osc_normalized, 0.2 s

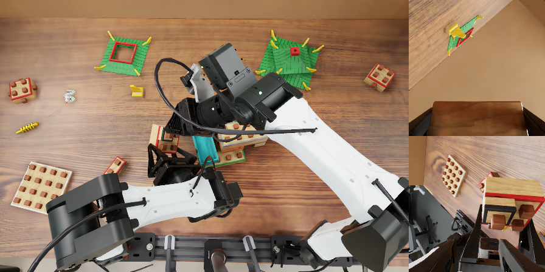R 235 82 252, -4 73 -68, 26 -65 -71, 33. L 221 125 155, 82 51 -26, -21 69 69, 63. Camera -7 14 837, 36 2 -93, 2 -100 -1

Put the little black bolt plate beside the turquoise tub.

[-0.003, 0.029, -0.028, 0.000, 0.003, 0.004, 0.31, 0.000, 0.000, 0.000, 0.000, 0.000, 0.000, 0.53]
